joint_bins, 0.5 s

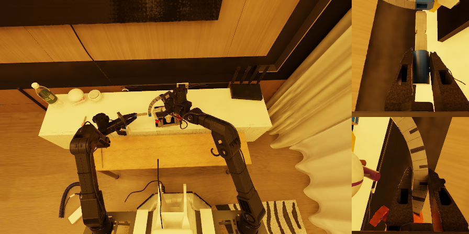R joints 42 121 -118 0 -9 -105, 532 53 223, 70 56 -45, 36 27 89, 16. L joints 3 112 -50 -73 -57 83, 478 214 122, 57 -80 -17, -39 -8 -92, 18. Camera 34 -14 982, 45 0 -89, -1 -100 0

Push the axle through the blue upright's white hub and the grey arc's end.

128 128 128 128 128 128 0 127 129 131 125 129 128 0
